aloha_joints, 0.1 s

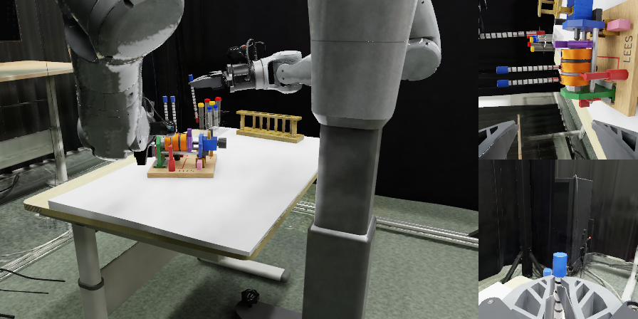R joints -116 -65 95 -110 22 -3 25, 424 -178 231, 85 52 -11, 52 -85 0, 6. L joints 39 -44 9 -82 39 -16 25, 433 7 153, 39 -88 -26, -12 23 -97, 59. Camera -139 736 389, 41 -85 -32, -90 -43 0
[0.679, -0.760, 0.150, -1.423, 0.684, -0.277, 0.436, 0.75, -2.025, -1.128, 1.651, -1.915, 0.390, -0.051, 0.439, 0.08]

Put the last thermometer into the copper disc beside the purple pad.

[0.679, -0.760, 0.150, -1.423, 0.684, -0.277, 0.436, 0.77, -2.013, -1.165, 1.632, -1.900, 0.389, -0.081, 0.419, 0.01]
